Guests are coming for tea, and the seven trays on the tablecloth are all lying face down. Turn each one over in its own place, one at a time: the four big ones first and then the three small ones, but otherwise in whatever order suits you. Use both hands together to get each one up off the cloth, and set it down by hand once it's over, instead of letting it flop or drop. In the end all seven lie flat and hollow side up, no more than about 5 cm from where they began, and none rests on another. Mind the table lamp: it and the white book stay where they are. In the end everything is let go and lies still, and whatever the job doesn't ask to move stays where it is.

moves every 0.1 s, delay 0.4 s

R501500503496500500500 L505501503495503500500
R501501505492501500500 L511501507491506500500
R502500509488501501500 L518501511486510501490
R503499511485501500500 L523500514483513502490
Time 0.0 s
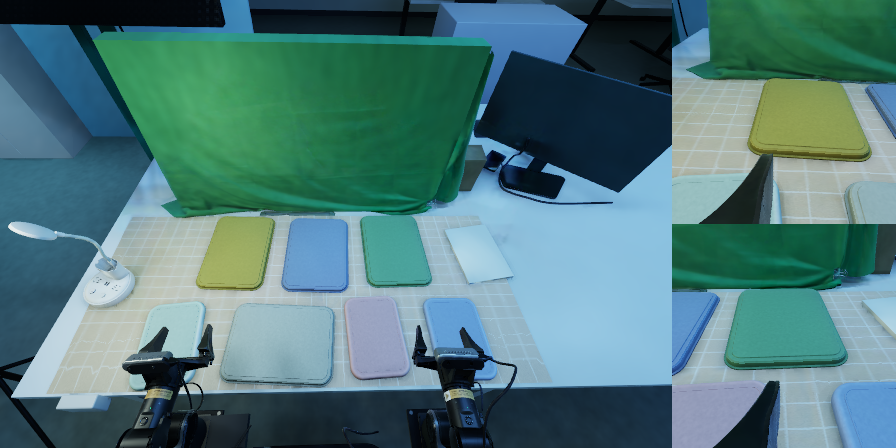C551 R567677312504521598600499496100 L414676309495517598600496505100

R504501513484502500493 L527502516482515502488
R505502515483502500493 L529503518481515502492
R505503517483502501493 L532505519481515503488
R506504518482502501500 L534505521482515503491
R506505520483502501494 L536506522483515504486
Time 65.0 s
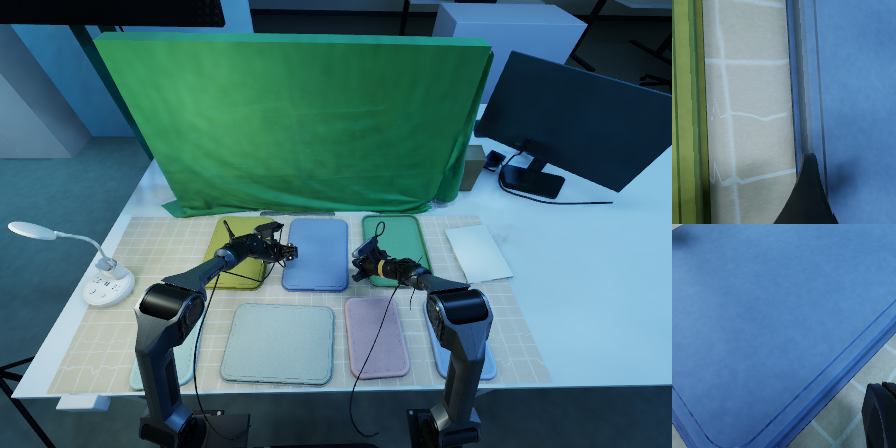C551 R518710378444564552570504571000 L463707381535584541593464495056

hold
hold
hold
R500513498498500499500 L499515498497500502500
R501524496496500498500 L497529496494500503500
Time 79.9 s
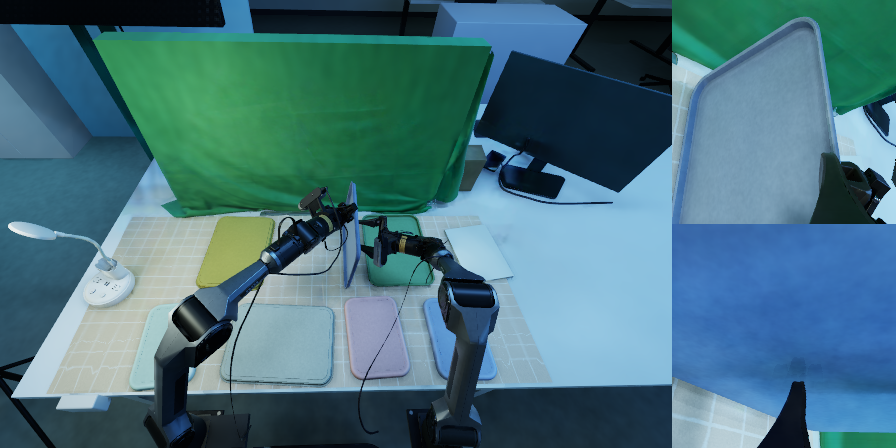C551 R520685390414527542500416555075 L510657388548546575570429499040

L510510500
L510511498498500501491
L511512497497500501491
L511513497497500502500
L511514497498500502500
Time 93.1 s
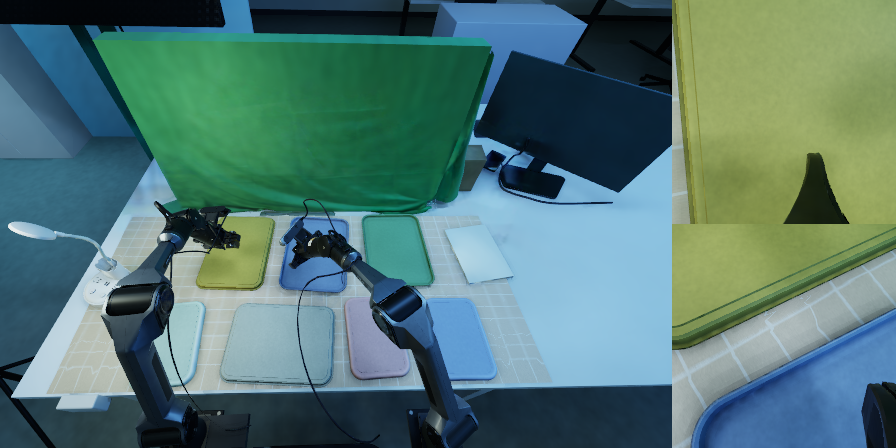C551 R467701383445573541552492585000 L414698384518593533598483493050

R475505493498495502500 L478510498502502496500
R475506493498496502500 L478511497503503496500
R477506493498496502500 L478511498503502497500
R480504492498497502500 L483509499502503498500
R483503493498498502500 L487507500502503499500
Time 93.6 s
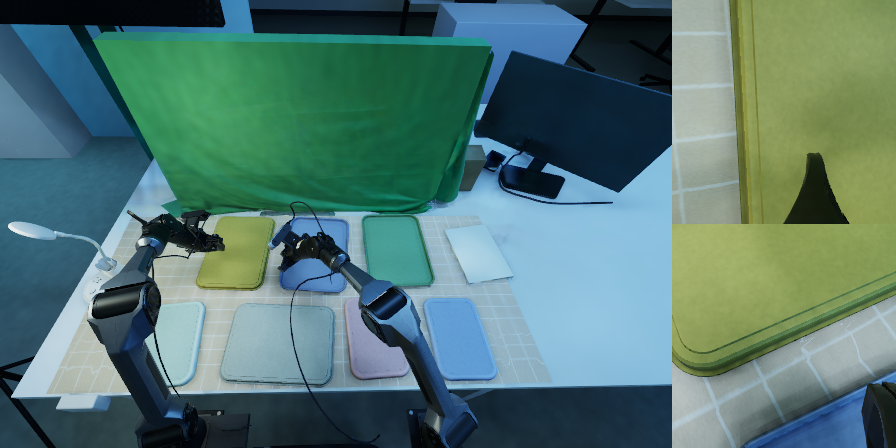C551 R457705382441573535547495588000 L402701382525590535597476495050

R486502494498498502500 L491506500502503499500
R488501494498499501500 L493505501502503499500
R489501494498499501500 L494505501502503499500
R489501494 L495506500502503500500
R490501495498499501500 L495505500502504500500
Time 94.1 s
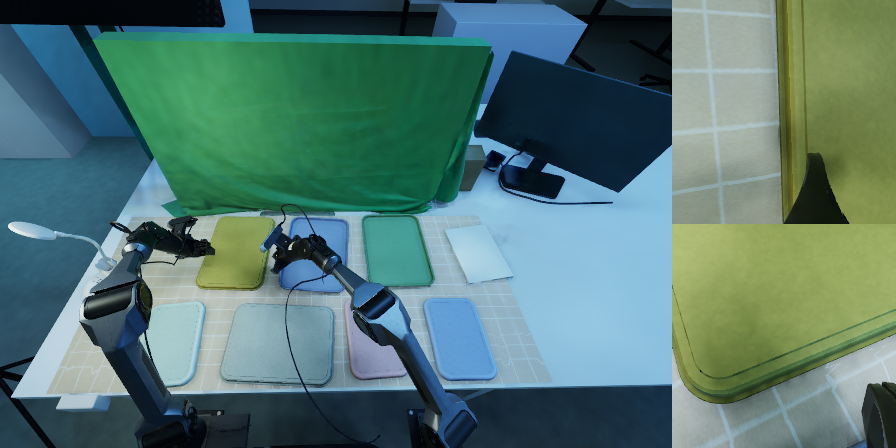C551 R451708381439572532543495590000 L394705381528589537596471497050

R491502495 L495505500502504500500
R493501495 L497504501501503500500
R495500495 L499502502501503501500
R496499496 L501500502502504501500
R497498497 L501499503502504501500
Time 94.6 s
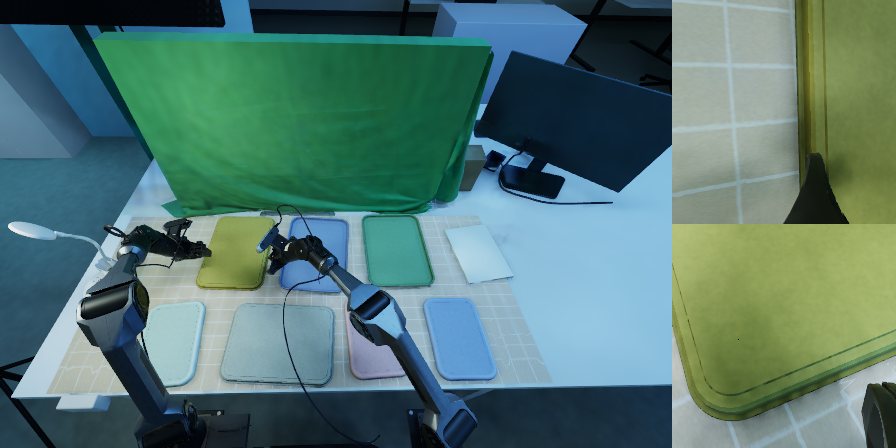C551 R448709380438572530542497591000 L391706380530588538595469497050

R497498497 L501499503502504501500
R497499496 L501500502502503501500
R498499497 L501499503502503501500
R498500498 L501498502
R500499499
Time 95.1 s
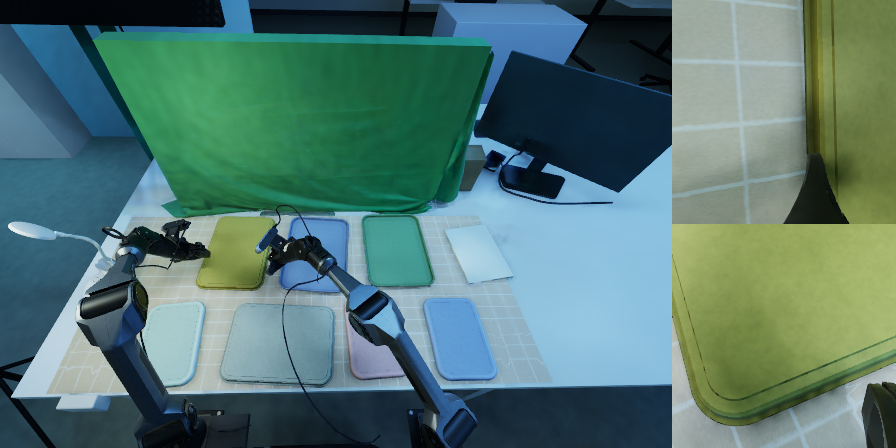C551 R447709380438572530542498591000 L390707380530588537595469497050

hold
hold
R499512496499499499500 L500514499497500500500
R498524492497499497500 L500528497493500499500
R499531492496499496500 L501531495492499499500
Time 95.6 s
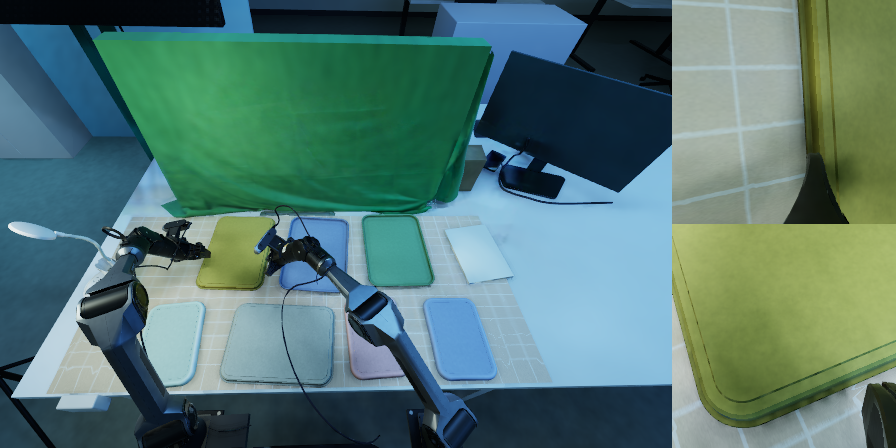C551 R446709379438572530541499591000 L391707380531587538595469494050

R501535493496500496500 L500527493493499499500
R502525496497500497500 L500515495496500500500
R502513499 L500506497
R501506501 L500504497
R501503501 L500504498
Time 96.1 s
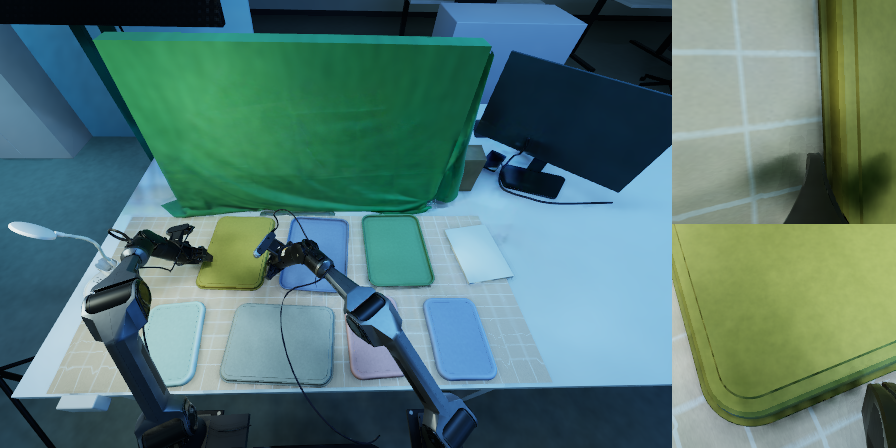C551 R446716377440575526540500591000 L391715379532589533594467496050

R499503501 L504504497
R498503501 L509504497
R496502501 L515504496
R495502499 L518504495
R496503498 L518504495
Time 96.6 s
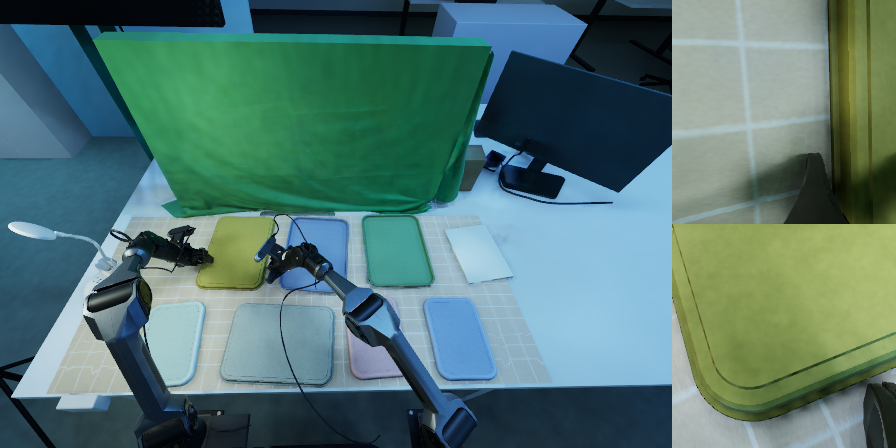C551 R446719376441576526541501591000 L390716379532589533594467496050

R496503498 L516503495
R495503498 L518503495
R495504497 L518503494497501499500
R495505496 L520502494497501499500
R494506496 L522501494497501498500
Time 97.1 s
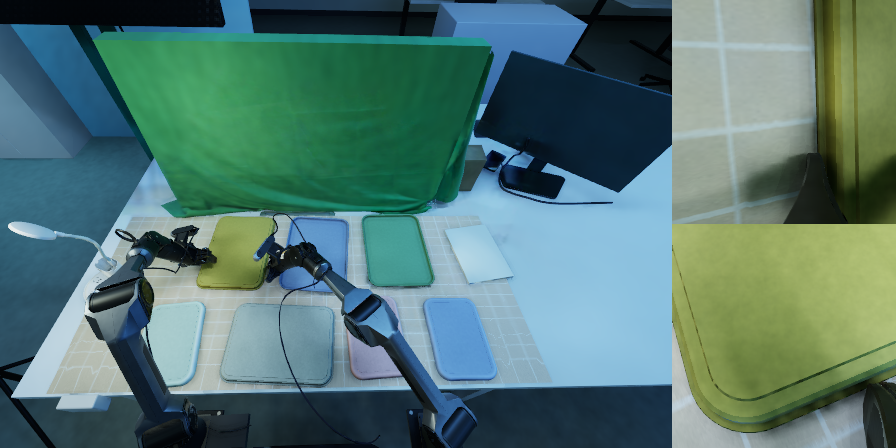C551 R445718377441576527541500591000 L393716380531589533595468497051

R494506495 L523500494497502498500
R494507495 L523500494496503498500
R494508494 L522500493496503497500
R494508494 L521500493497503497500
R495508493 L521500493497503497500
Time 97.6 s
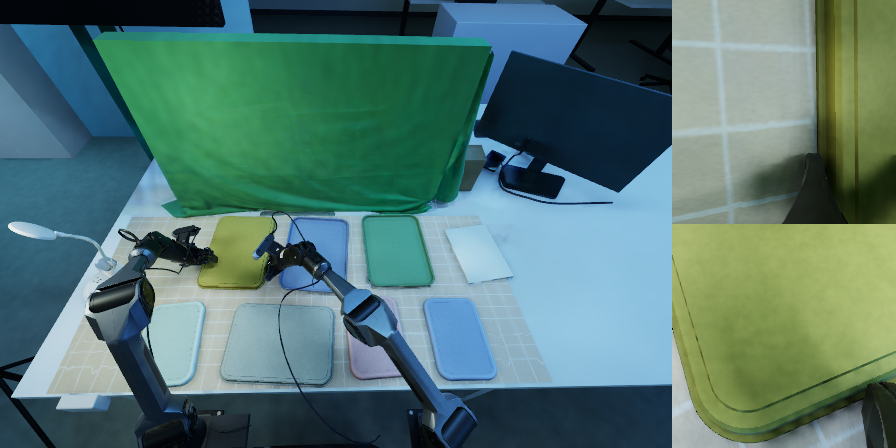C551 R445717378441576527541500591000 L394716380529589534595470498051

R495509493 L521500493497503497500
R495509494 L520500493497503497500
R495508494 L520500494497503497500
R496508494 L519501494496503497500
R496508494 L519501494496503497500
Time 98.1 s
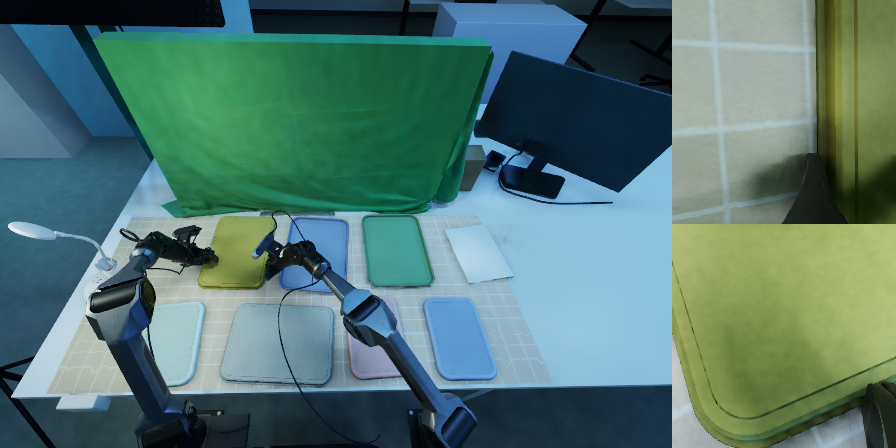C551 R445717378441576527541499591000 L394716380528590534596471499051

R496508494 L519501494496503496500
R496508494 L518501494497503496500
R496508494 L518501494497503496500
R496508494 L519501494497503496500
R496508494 L519501494497503496500
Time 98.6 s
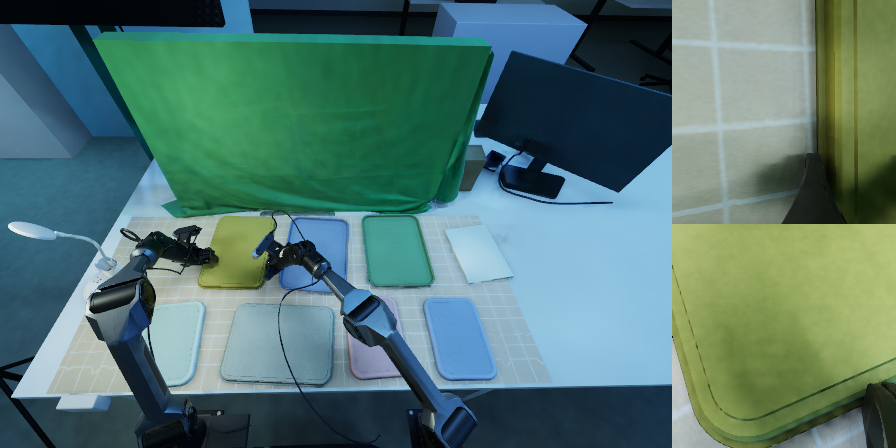C551 R445717378441576527541499591000 L394716380527590534596471499052

R496508494 L518501495497503497500
R496508494 L517501495497503497500
R496508494 L517501495497503496500
R496508494 L518501495497503496500
R496508494 L517501495497503497500
R496508494 L517501495497503497500
R496508494 L519494498497503496500
R496508493 L520487501497503496500
R496508493 L520479500498503496500
R495508493 L521472499500502496500
R495509493 L523464497502502496500
R495509492 L525458497503501496500
R494508492 L528456495504501496500
R494508491 L530457494504501496500
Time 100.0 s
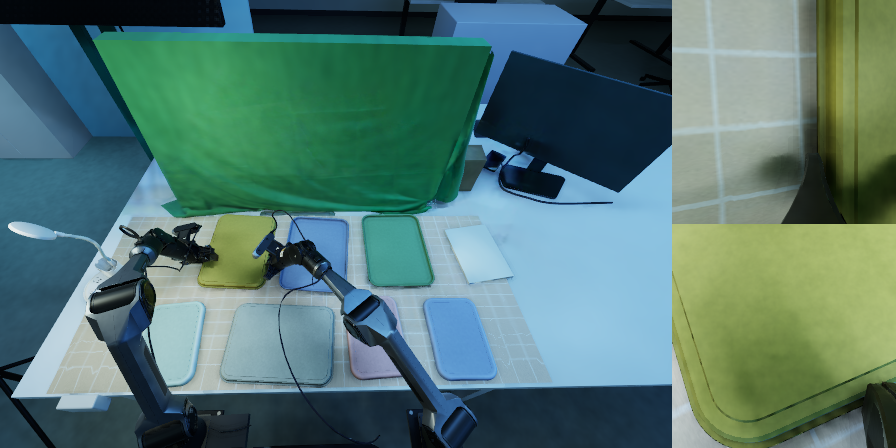C551 R445716379441576528542499591000 L395711380527590534596471499052

R493508490 L527471493502501496500
R492508489 L532477491501503498491
R492508489 L536479489501504499491
R491507489 L539482489500505500495
R490507488500497501500 L541483489500504503494
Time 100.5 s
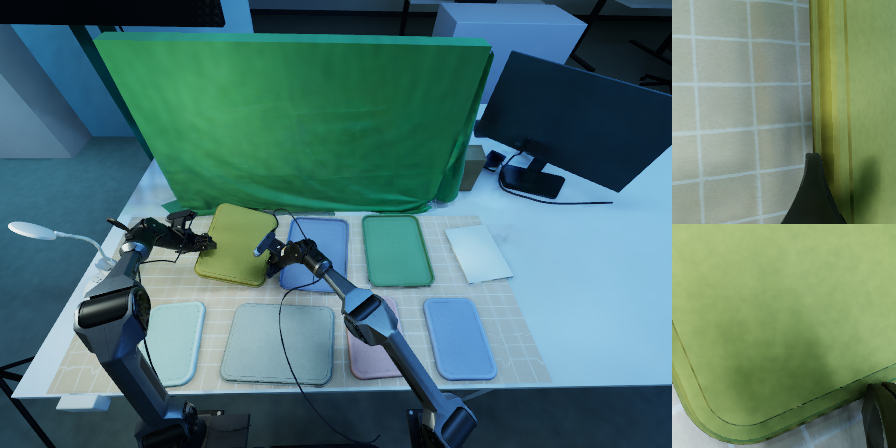C551 R446716380441576528542499591000 L400692381526586544596472497052

R489507488501495502500 L540486489500502507494
R489507488502494503500 L537490490500500509492
R487506488503493504500 L533495491500499511494
R486506488504493505500 L528500492499499511493
R486506488504492505500 L525503493499498512495
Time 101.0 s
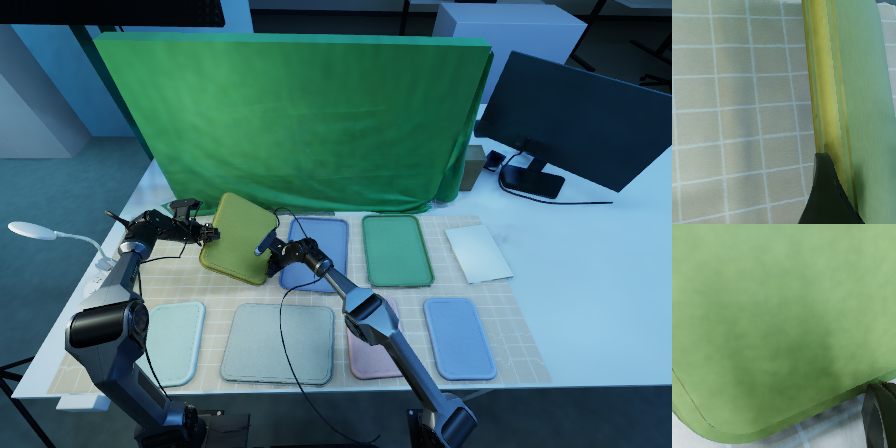C551 R447715380441576529542498591000 L410677380521583552598480492040

R487505487504492504500 L522506495499498512493
R488505487503492503500 L519508497499497512495
R488504487503493503500 L514509499499496510494
R489504486502493503500 L510509501499495509500
R490504486501494502500 L503512501498496506500
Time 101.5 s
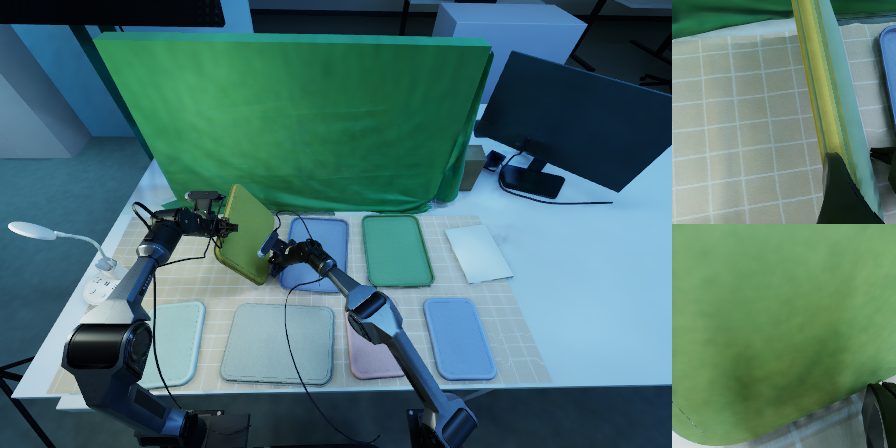C551 R447715381435570529536495593000 L424666379508581558599497490029

R492502488501495502500 L499512502498496505500
R499496499502497502500 L494500508503496505500
R503492506503499502500 L494494510505497504500
R506491509503500502500 L492494511505497504500
R507492510503501502500 L492493512505497504495
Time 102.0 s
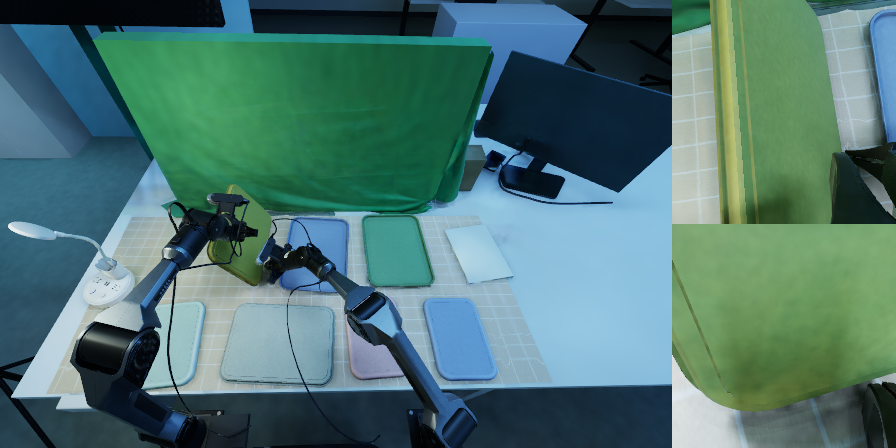C551 R442718375431568524528494596000 L433669375500584555599506491023

R506492509503500502500 L493492512505496504495
R504492507503500502500 L492492513506497503500
R502492504 L487492513506496503500
R500494502 L483493514506495503500
R499497500 L484493514505496503500
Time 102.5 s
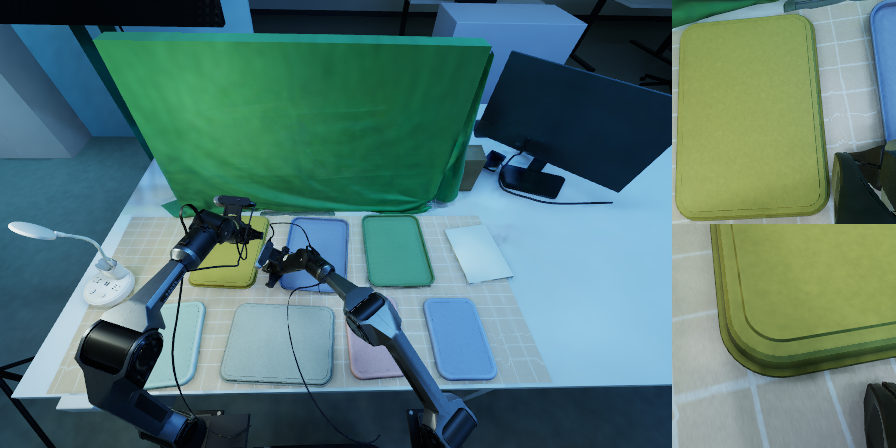C551 R442718375429567524526493596000 L436669374496584554599509492019

L485493513505497502500
L487493513505498502500
L487493513505498502500
L487493513505498502500
L487493513506498502500
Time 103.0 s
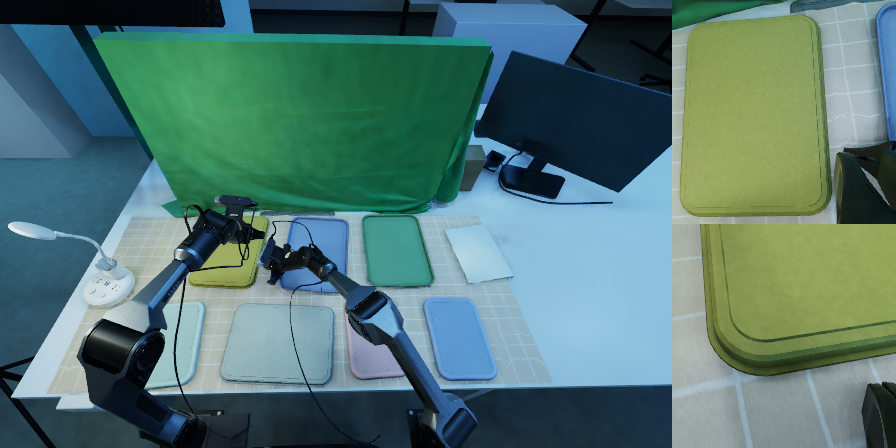C551 R443716376429565525526491596000 L436669374494584554599511495018

L489494512505498501500
L492496510504498500500
L496497506
L499498503
hold
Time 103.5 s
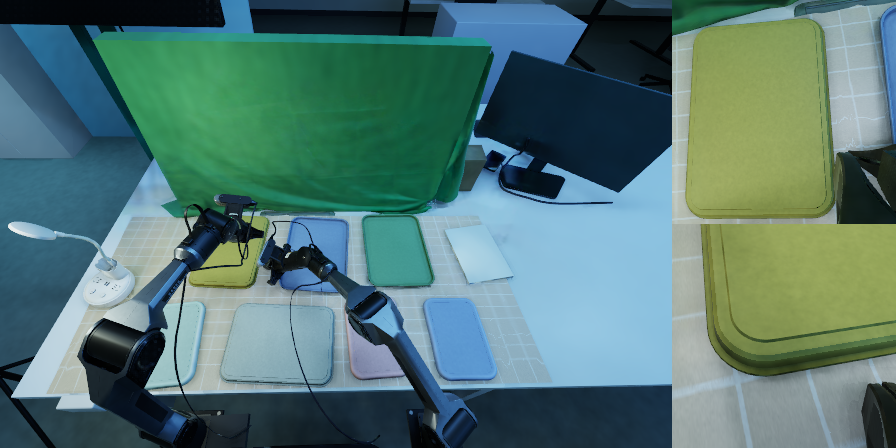C551 R443717376429565525526491596000 L434668376492582556599513496018

hold
hold
hold
R499492501501500501500 L487507501498501497508
R498484501502500502500 L475514503497501494508
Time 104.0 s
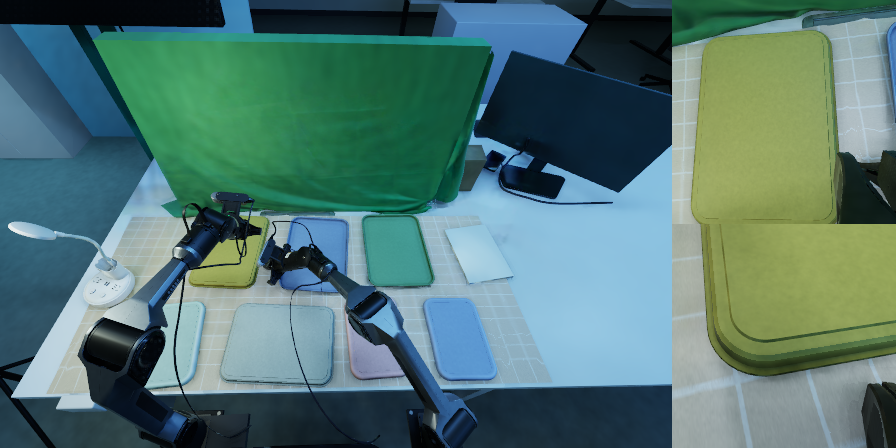C551 R443717376429565525526491596000 L433667377491581558599513497018

R498480502502501502500 L468522503496503492514
R497479502502501503500 L468527502494503491511
R497482502 L472527501494504492505
R497490502499503501500 L473528501495504492511
R496494502497505501500 L473529500495504491511
R496496502497506501500 L475528501495503491505
R496498502496507501500 L475529501495503491509
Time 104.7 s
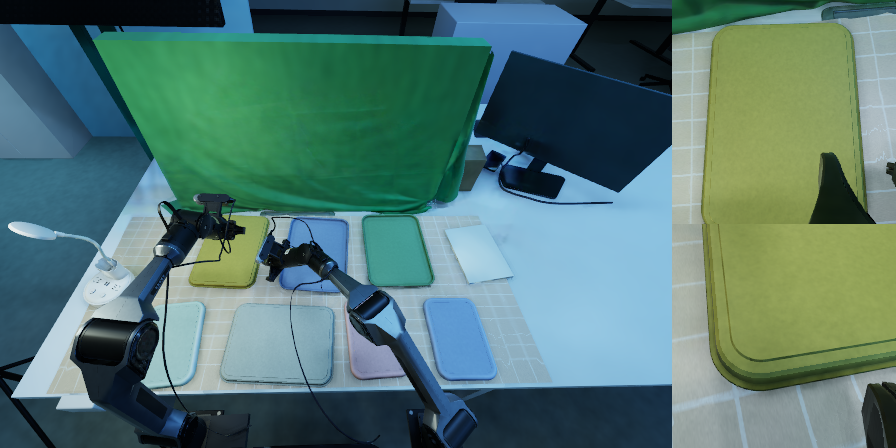C551 R442710377427562528527489596000 L419673380499584555600503497036

R495498502496507501500 L474530501495503491508
R495498503497506500500 L476527501496503491500
R495500503497506500500 L476526501496503491500
R495503503496507500500 L477526501496504491500
R496506502496506500500 L479525501496504491500
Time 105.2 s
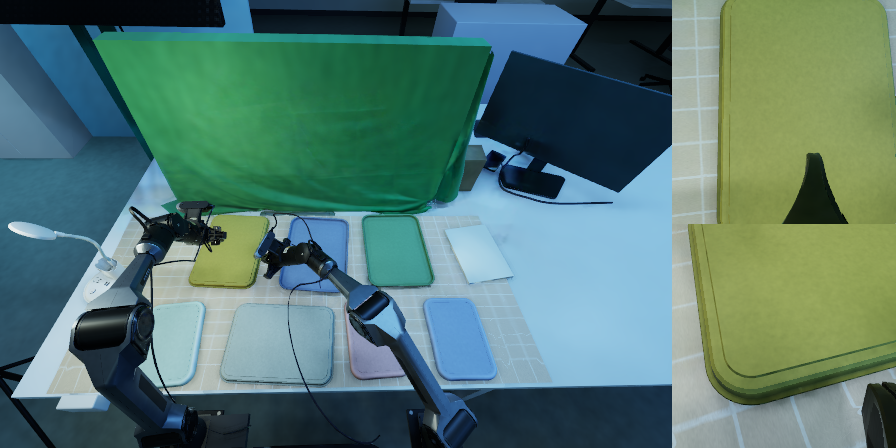C551 R442708378428563530535495593000 L405685381509586550600492495054

R497506501497505499500 L481525500496504491500
R497505501498504499500 L484522500496504492500
R497505501498503499500 L487519500497504493500
R498505500 L491515499497503493500
R498505500 L495511499498503494500
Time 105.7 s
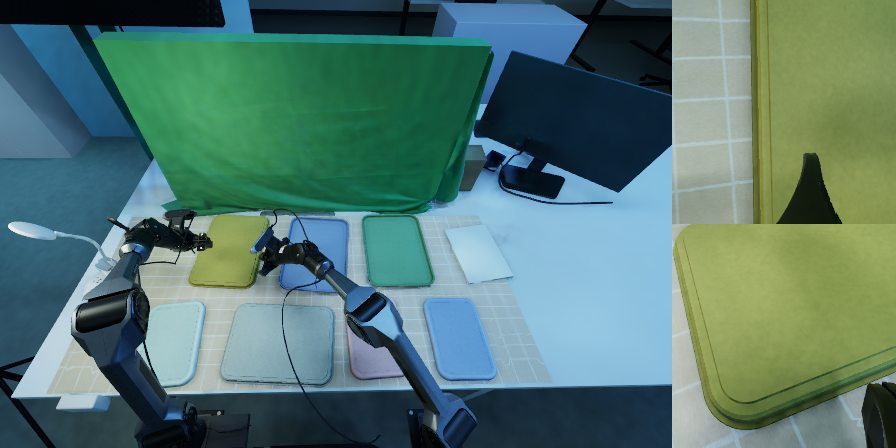C551 R440707379430563534543499590000 L393696382519587545598481495054

R499505499 L498509499498503495500
R499506498 L500507498498503495500
R499505498 L501506498498503495500
R499503498 L501505498499503496500
L501505498499502496500
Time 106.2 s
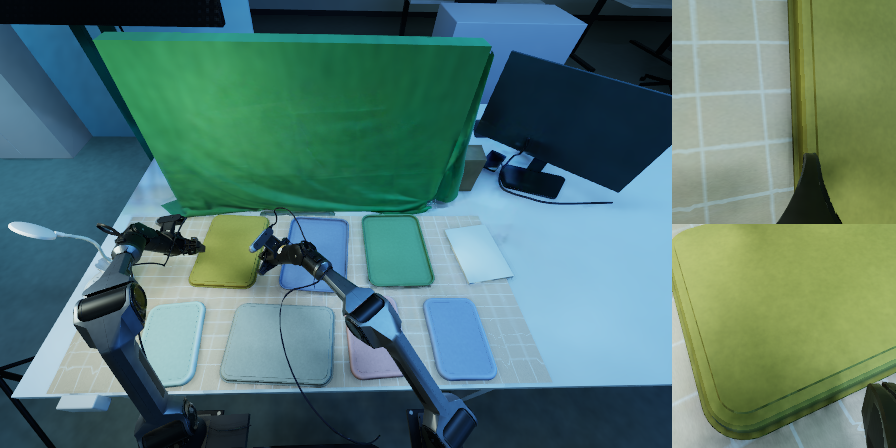C551 R440707380431564535546500589000 L385704383524587543597476495054

L501505498499502496500
L502504499499502496500
L504502498499503496500
L506499498499503497500
L507498498500502497500
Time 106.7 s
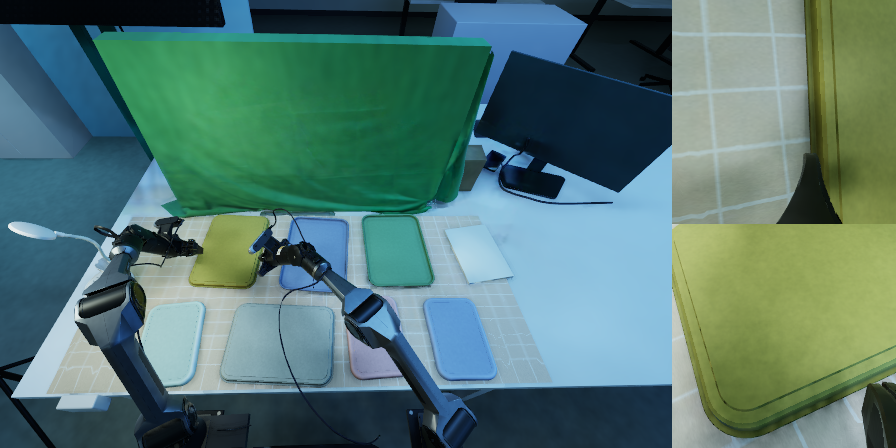C551 R440708380432565534545500589000 L383707383526587542596474495054

L507498498500502497500
L507498498500502497500
L506499497
L504499498
L503500498
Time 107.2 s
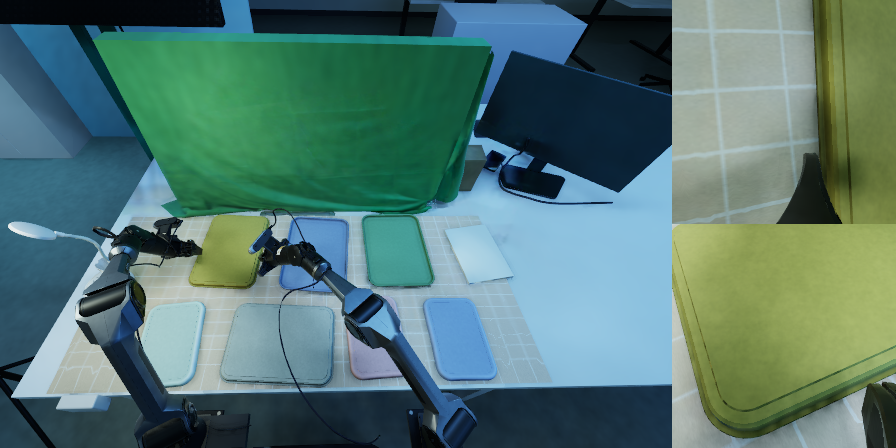C551 R440708380432565534545500589000 L382707383528587541596472494054

L502500498
hold
hold
hold
hold
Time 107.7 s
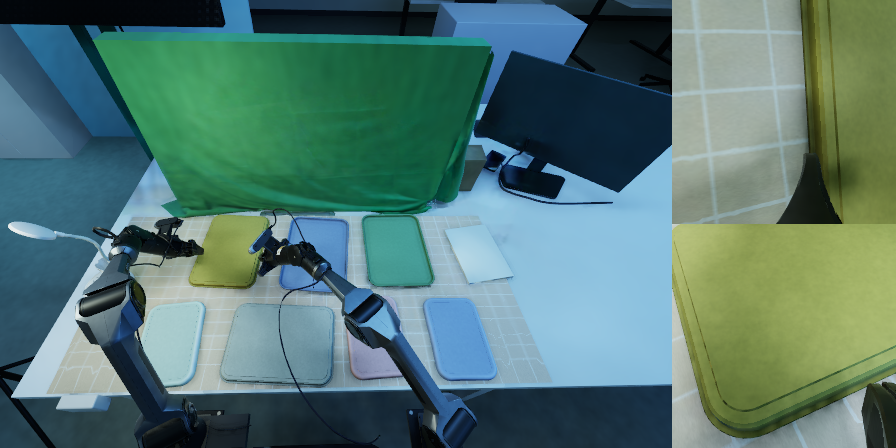C551 R440708380432565534545500589000 L384707383530586540595470493054

hold
hold
hold
hold
R499513497498501499500 L500515499497500500500
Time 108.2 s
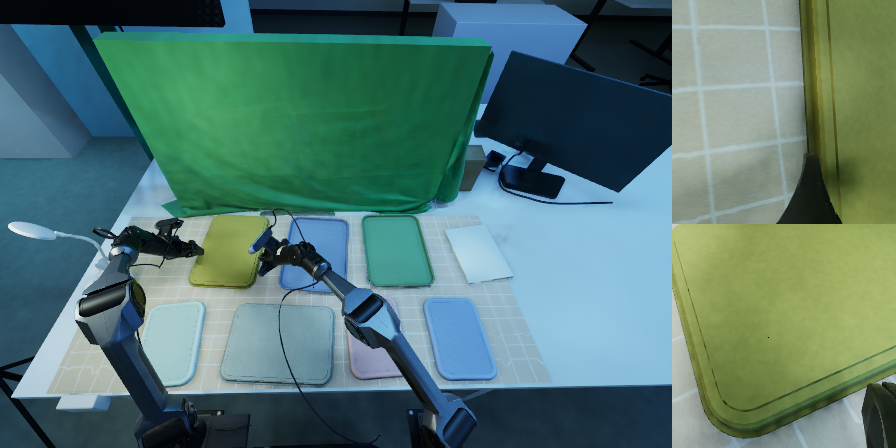C551 R440708380432565534545500589000 L384707382530586540595470493054

R499526493497502498500 L500530497493500499500
R500533493496501497500 L500534496492500498500
R502536494496501496500 L499531495493500499500
R503526497497501497500 L499517497496500500500
R502514499 L498507499
R501507500 L498505500
R501505501 L498505500
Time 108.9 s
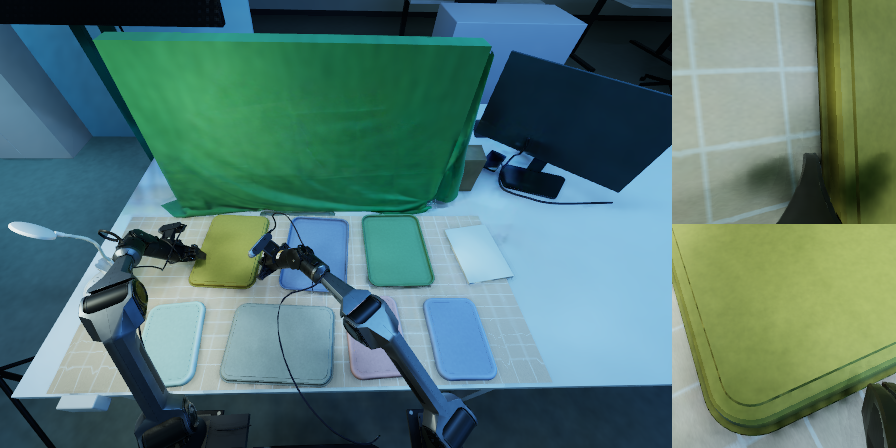C551 R439715377434568532546503589000 L384715381532588535594468494054

R500504501 L503505500
R498504501 L508505499
R496502501 L513504499
R495502500 L517504498
R495502499 L518504498
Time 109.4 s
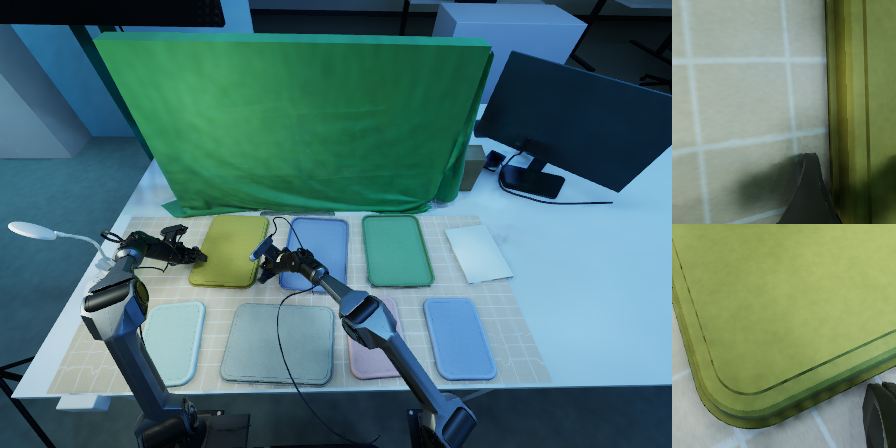C551 R440718377435569532547503588000 L384716381532588535594467495054

R496502498 L515504498
R496503497 L516504498
R496503496 L516504498
R495504496 L518502498498502499500
R495504496 L521501498497502498500
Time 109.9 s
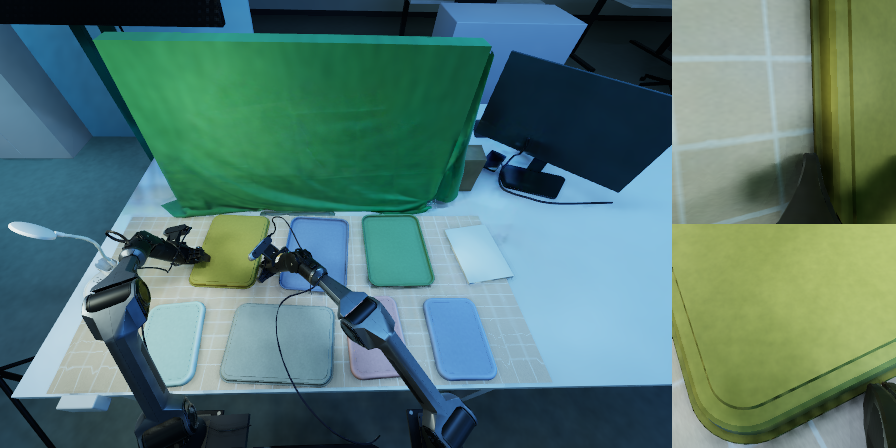C551 R439718378435568533548502588000 L387716381531588535595469495054

R494504495 L522501497497502498500
R495505494 L522501497498502498500
R495506494 L521501497498503497500
R495506493 L521501498498503497500
R495507493 L521501498497503497500
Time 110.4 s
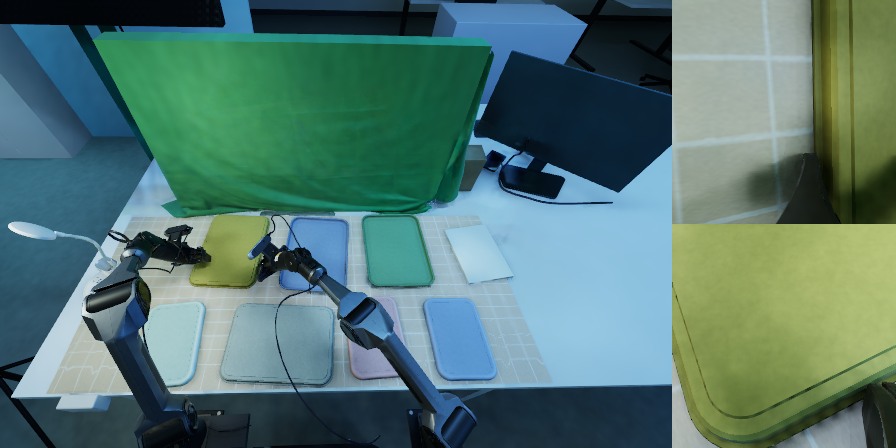C551 R438717379435568534548502588000 L387716381528589536596471497055

R495506493 L521501498497503497500
R495506494 L521501498498503497500
R496506494 L520501498498503497500
R496505494 L519501497498503496500
R496505494 L519501497498503496500
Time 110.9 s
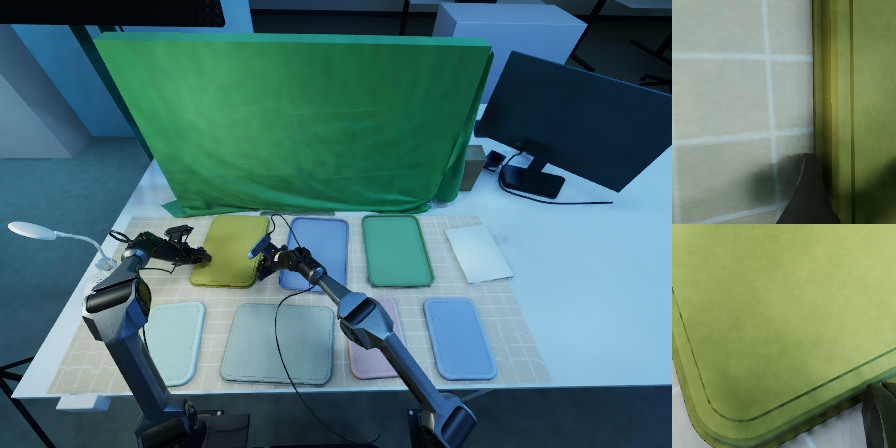C551 R438717379435568534548502588000 L388716381527589536596471498055

R496506494 L519501497498504496500
R496505494 L519501497498504496500
R496505494 L519501497498503496500
R496505494 L519501497498503496500
R496505494 L519501497497503496500
R496506494 L519501497497503496500
R496505494 L519501497498503496500
R496505494 L518501497498503496500
R496505494 L517494498498503496500
R496506494 L517487499498503496500
R496505494 L518478499499503496500
R496505494 L519471499500503496500
R496505494 L521464498501502496500
R495506493 L523461498502502496500
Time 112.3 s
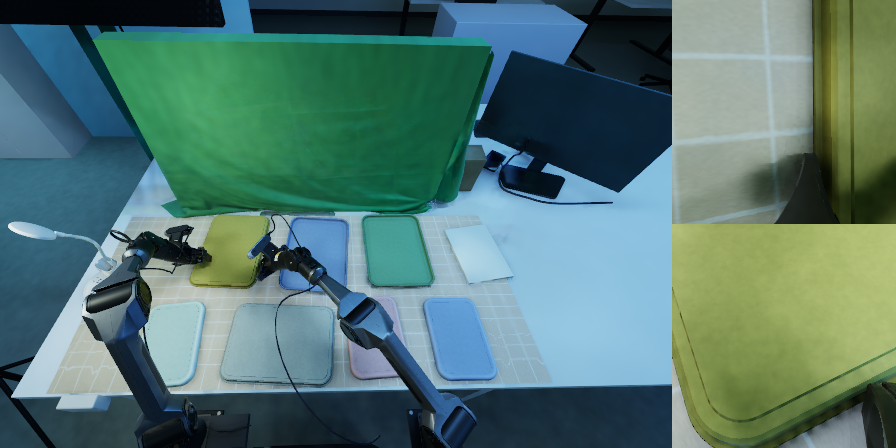C551 R438717379435568534548502588000 L388715381527589536596472498055

R495505493 L526461497502502497500
R495504493 L527463497502502497500
R495503492 L530467495501502497492
R494503491 L531471493501503497492
R494502491 L537475491500504499491
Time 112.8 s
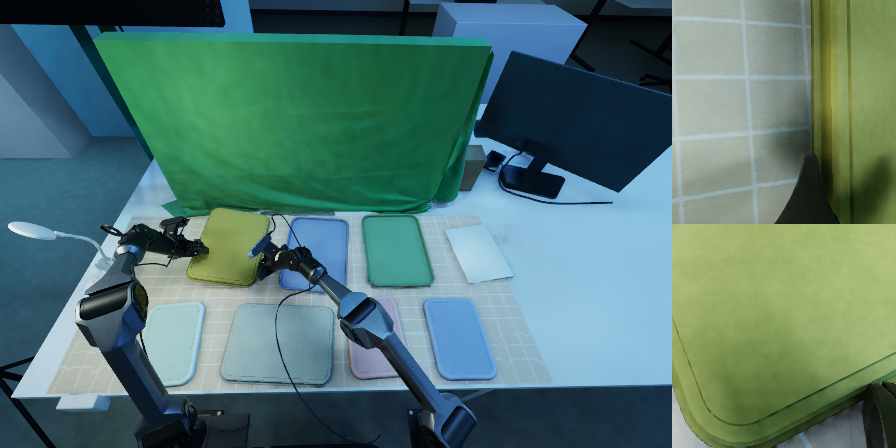C551 R439717380435568534548502588000 L390701382527587541596472497055

R493502490 L543480488499505500494
R492501490500497500500 L540487488499504503494
R491501490501497500500 L535495489498502505495
R490500490502496501500 L531502489496501506494
R489499489503495501500 L527506490495500506500
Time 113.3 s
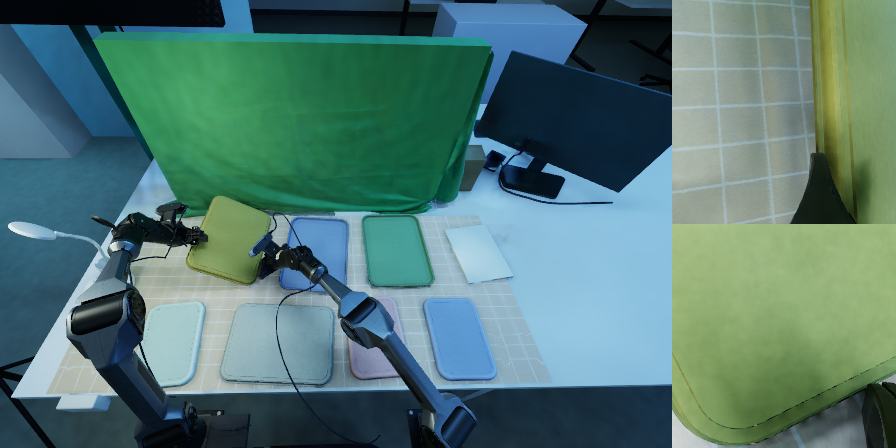C551 R440717381436569534549502587000 L397684382524584550597476494045

R488498489504494502500 L523508491495499506495
R487495489503494503500 L520510492496499506500
R487493489503494503500 L518512492496499506495
R487493489503495503500 L517512493496499507500
R487493489504495503500 L515513493496499507495
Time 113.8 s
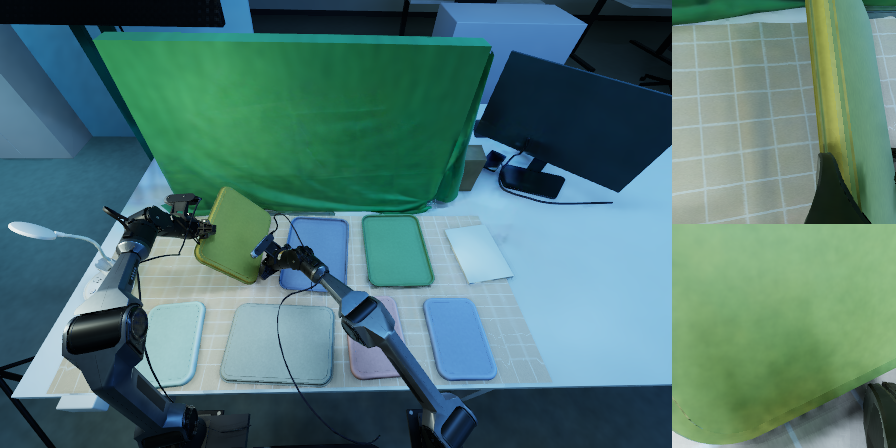C551 R441719381436569534547500588000 L407673381514582555599489491037

R487492490504495503500 L513515493496498507500
R487492490503495503500 L511516494496498507500
R488492490503495503500 L510517495496498507500
R488492490503496503500 L506516497496497506495
R489492490503496503500 L503516498496496505495
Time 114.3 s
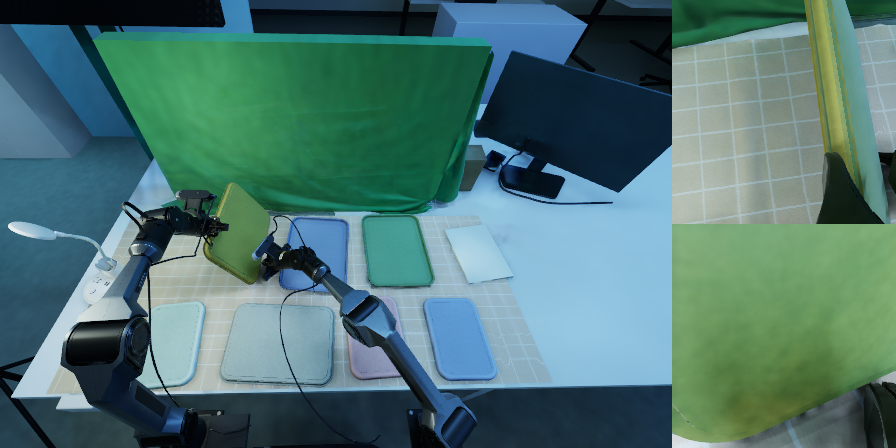C551 R440718381434567534543497590000 L415668380506581559600499490030

R490491490503496502500 L503517498496496504495
R490491490503495502500 L505516498496497503500
R490491490502495502500 L505516498495497503500
R491491491502496502500 L504516499495497503500
R492491491501497502500 L500518499495497502500
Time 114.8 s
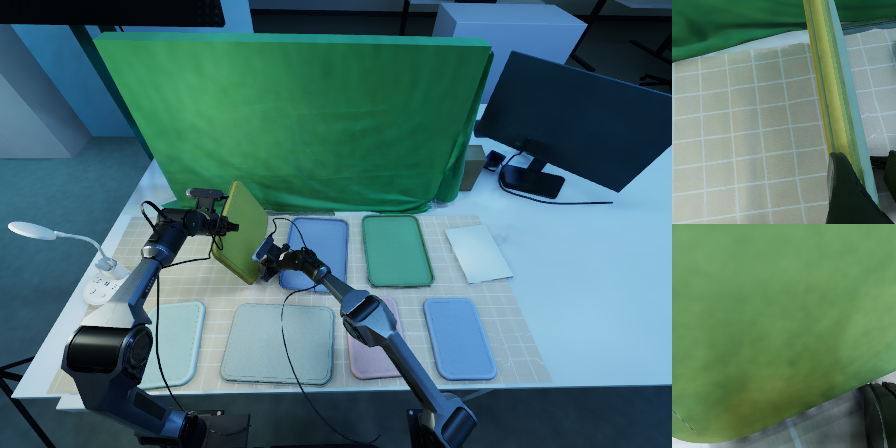C551 R440718381432564534540494591000 L421665380499579561599507492025

R492491492501497502500 L497518499495497502500
R493491492502497502500 L496518499494497503500
R493491493502497501500 L495518499494497503500
R495492496502497501500 L495518500494496503495
R498491501 L495518501495496503495
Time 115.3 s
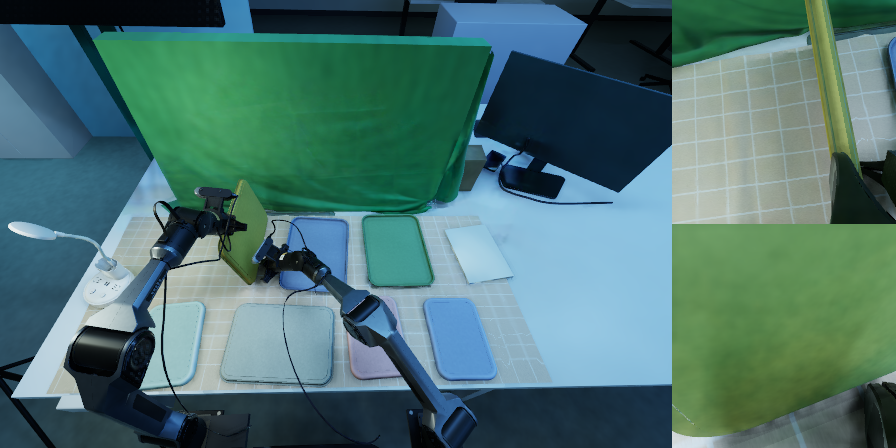C551 R439718380430563534538493592000 L426663379498578562599509492023

R502492505 L491519501495495503500
R504492507 L487520501495495503500
R504493507 L485521502495495503500
R504493507 L485521502495496503500
R504494507 L486520502495496503500
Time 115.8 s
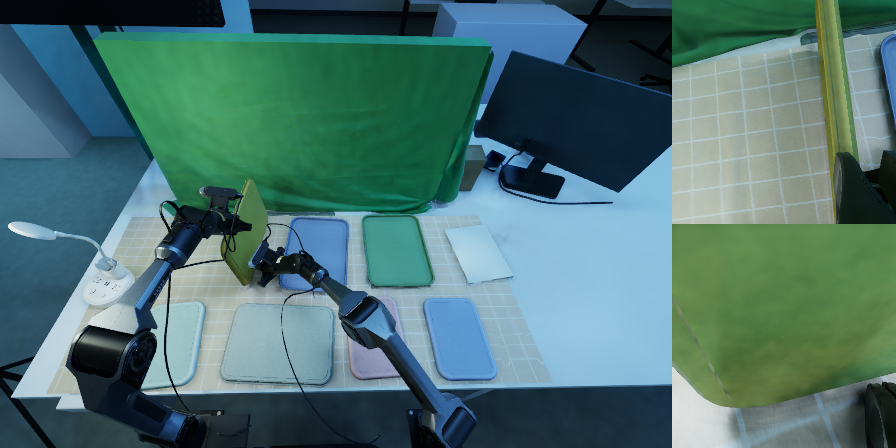C551 R436718376429563531534493594000 L429662378498579562599510491019

R503494507 L486520502495496502500
R502495506 L486520502495497502500
R502498504 L487519502495497502500
R503505502 L488519501495497502500
R503509501 L489519501495497502500
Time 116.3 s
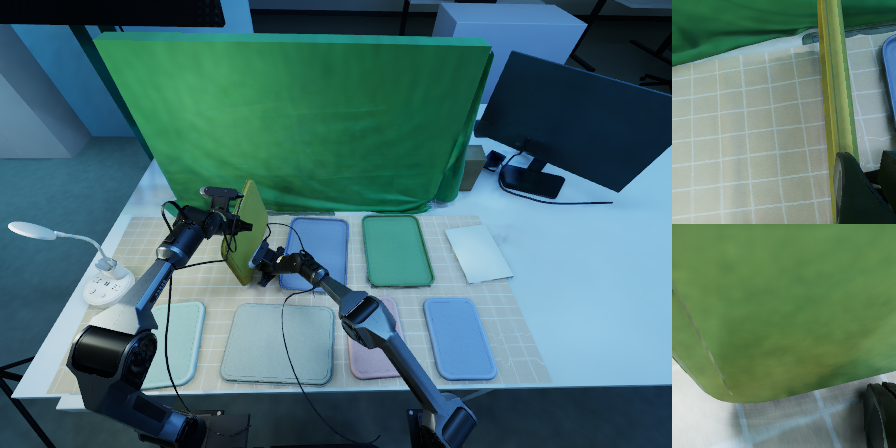C551 R436717376428562530533492594000 L428662378496578562599510493019

R503510501 L489519501495497502500
R503509501 L491518501495498501500
R503509500 L493518501495498501500
R502508500 L494518501495498501500
R502507500 L495517500495499501500
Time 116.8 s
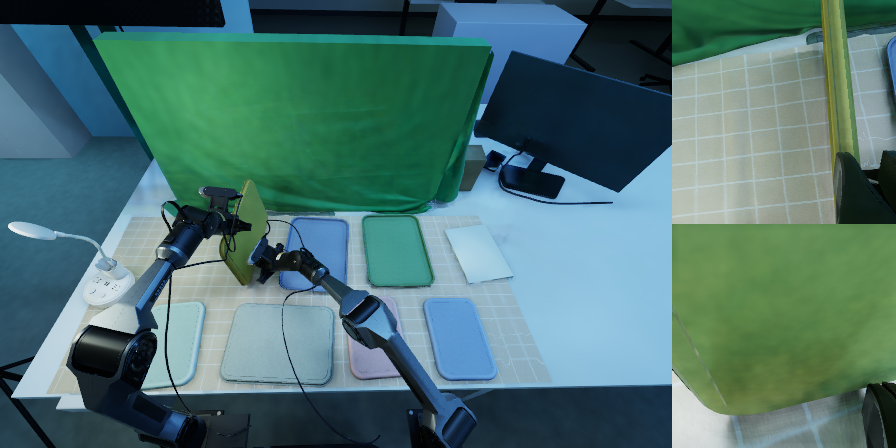C551 R436714377427560532534492594000 L427662379495579562599511494019

R501505499 L495518500495499501500
R501502500 L495518501496499501500
L495517500496499501500
L495518500495499501500
L495518501495499501500
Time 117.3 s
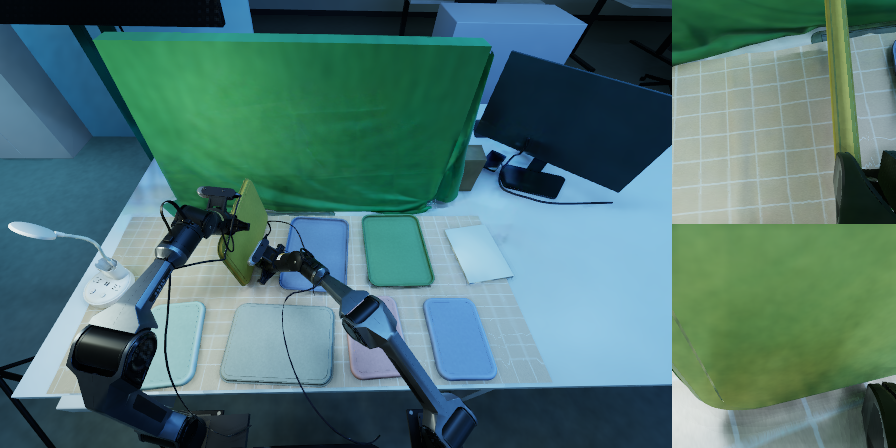C551 R436716377427561532534492594000 L426663379494579561599511494019

L495518500496499501500
L495517500496499501500
L495517501496499501500
R501499501501499501500 L495516500496499501500
R502497502502498501500 L495515500496500501500
R504493504503497501500 L495514499496502502500
R505488506505497502500 L494512498496503502500
R508474507507495503515 L499511498496502502500
R511461508510493505515 L504511498496501501500
R507464506508495504511 L505511498497500501500
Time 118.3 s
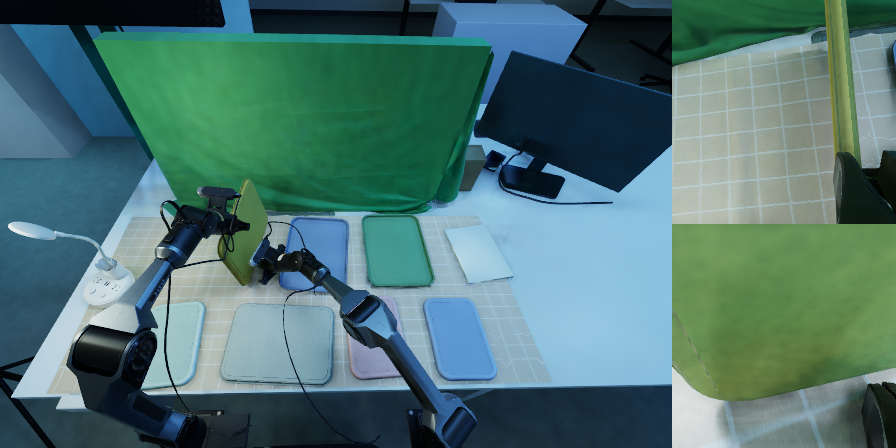C551 R437716378427561531533490594000 L426663379494579561599512494019

R506460506510493505522 L506511497497500501500
R505459504511492506521 L506511497497499501500
R502468501509492504510 L503511498496499501500
R501465503512491506522 L501511498496499501500
R499460504514489507521 L500510498496499501500
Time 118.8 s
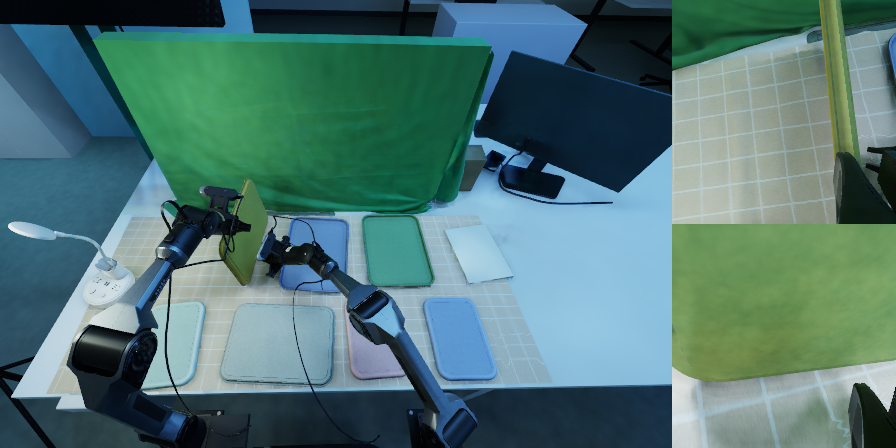C551 R442707382424555534528482594024 L428662378495579562599513491019

R498461504516488507521 L500510498497499501500
R497463504515489507512 L500510499497498501500
R496466502514490507516 L499510499497498501500
R495469501513490506511 L498510499497498502500
R494476500510491505505 L500508499496498502500
